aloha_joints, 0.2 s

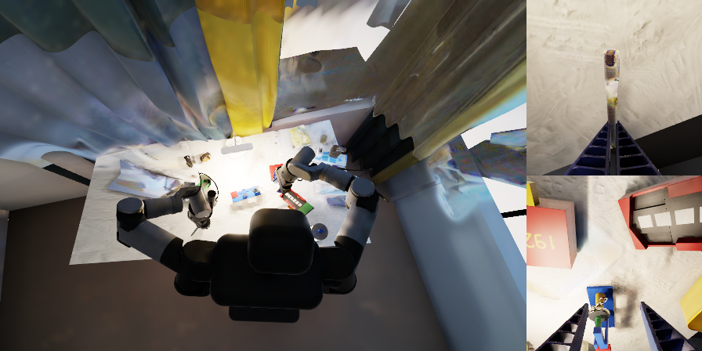R joints -77 -46 76 -86 85 -63 -145, 366 -47 106, -9 24 -97, -94 -33 0, 56. L joints -55 80 -85 -124 70 74 60, 156 333 59, -24 17 -96, -57 -82 0, 7. Camera 42 21 1297, 30 0 -95, 3 -100 1
[-0.968, 1.403, -1.487, -2.171, 1.230, 1.285, 1.051, 0.07, -1.351, -0.797, 1.333, -1.500, 1.486, -1.106, -2.537, 0.54]

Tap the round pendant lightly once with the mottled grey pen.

[-0.933, 1.448, -1.512, -2.163, 1.201, 1.242, 1.116, 0.02, -1.351, -0.797, 1.333, -1.500, 1.486, -1.106, -2.537, 0.54]
